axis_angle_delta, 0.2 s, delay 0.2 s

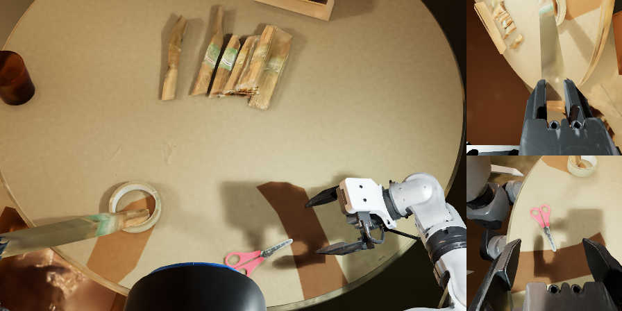R 217 -174 126, -12 81 -57, 99 13 -2, 75. L 167 293 196, 64 -40 -66, -49 45 -74, 18. Camera -3 3 851, 43 -5 -90, -2 -100 5

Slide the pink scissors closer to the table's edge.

right gripper: 7.6
left position: -3.7 -3.7 0.0; rotation: -0.05 0.04 -1.00 9.0; gripper: 0.0
